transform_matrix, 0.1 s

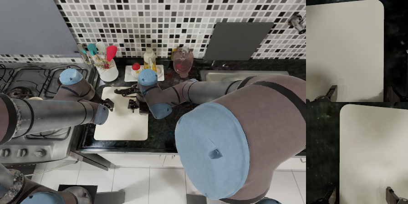R 449 83 16, -1 15 -99, -1 99 15, 87. L 451 292 18, 1 -16 -99, -1 99 -16, 88. Camera 72 1 806, 49 2 -87, 2 -100 -1
right matrix: -1.000 -0.006 -0.010 0.449 -0.008 0.988 0.153 0.083 0.009 0.153 -0.988 0.016; gripper: 0.087
left matrix: -1.000 -0.010 0.008 0.451 -0.011 0.986 -0.164 0.292 -0.006 -0.165 -0.986 0.018; gripper: 0.088

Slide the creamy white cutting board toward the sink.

right matrix: -1.000 -0.003 -0.009 0.449 -0.004 0.988 0.154 0.081 0.008 0.154 -0.988 0.013; gripper: 0.088
left matrix: -1.000 -0.003 -0.002 0.449 -0.003 0.988 -0.156 0.292 0.002 -0.156 -0.988 0.012
